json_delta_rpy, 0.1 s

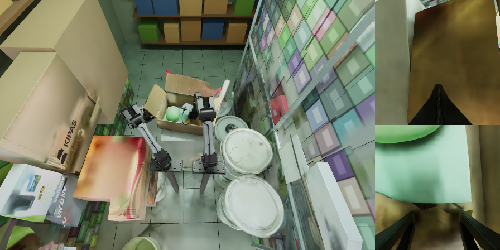R 445 -5 895, 16 37 -92, 97 -25 7, 60. L 416 278 915, 47 -82 -33, -5 -40 91, 0. Camera -313 -41 2060, 49 4 -87, 5 -100 -2

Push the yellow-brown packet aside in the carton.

{"right": {"position": {"x": -1.9, "y": -4.6, "z": -1.9}}}
